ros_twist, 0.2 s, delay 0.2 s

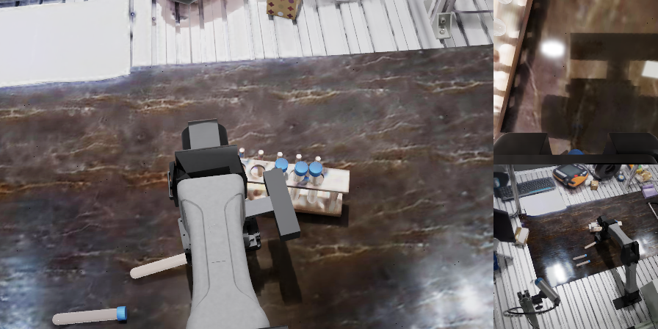R 456 52 30, 6 -6 -100, -99 -15 -5, 15. Camera 149 6 805, 50 -5 -86, -9 -100 0

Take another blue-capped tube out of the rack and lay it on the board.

twist: {linear: {x: -0.002, y: 0.002, z: -0.033}, angular: {x: 0.06, y: 0.08, z: -0.07}}
gripper: {position: 0.000}
